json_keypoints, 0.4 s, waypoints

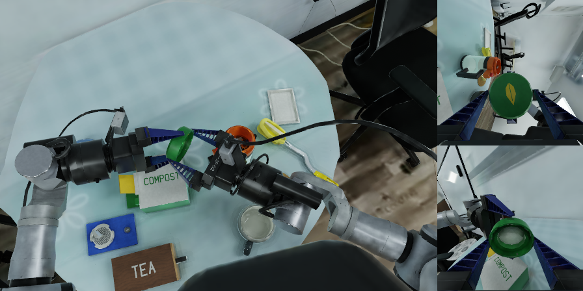R 428 30 219, 64 77 7, 77 -63 -14, 86. L 429 33 221, 9 -99 -14, 7 -14 99, 103. Camera 148 7 867, 37 -9 -92, -23 -97 0
{"right": {"points": [351.5, -62.0, 211.3, 387.6, 63.2, 226.9, 468.8, -3.3, 211.7]}, "left": {"points": [418.8, 150.9, 238.4, 433.3, 24.2, 282.0, 425.2, 41.0, 160.7]}}

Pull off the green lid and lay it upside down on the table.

{"right": {"points": [351.7, -62.0, 211.1, 393.2, 58.7, 225.4, 463.6, 1.1, 212.6]}, "left": {"points": [415.4, 187.0, 241.8, 430.0, 60.2, 285.4, 421.7, 77.1, 163.8]}}
